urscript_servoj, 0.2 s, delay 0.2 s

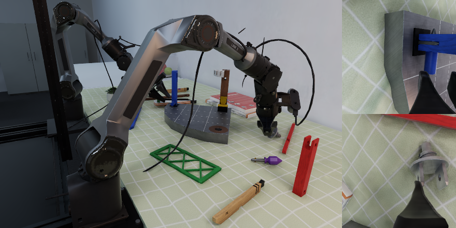R joints 5 126 -97 21 36 34, 540 -211 47, 45 21 -87, -61 -64 -48, 43. L joints -24 88 -36 5 -4 -84, 344 149 79, 67 -27 -69, 52 -49 70, 23. Camera -46 -676 337, 42 84 -34, 89 -45 0
servoj([0.0805, 2.1985, -1.6873, 0.3704, 0.6211, 0.5946]) # right
rq_move(146) # right
servoj([-0.4236, 1.5438, -0.6357, 0.0902, -0.0755, -1.4599]) # left
rq_move(197) # left

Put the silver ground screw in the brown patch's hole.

servoj([0.0914, 2.2420, -1.7226, 0.3812, 0.5904, 0.5900]) # right
rq_move(145) # right
